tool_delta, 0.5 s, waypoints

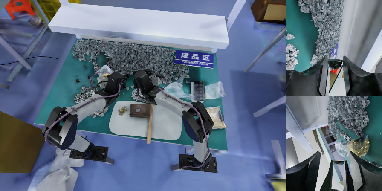R -44 751 537, -18 43 89, 4 90 -43, 55. L -109 762 528, 1 47 89, -1 -89 47, 29. Camera 929, 1 89 46, 100 -1 0

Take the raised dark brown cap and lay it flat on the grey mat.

R499500503498501500499 L493508502498498499489
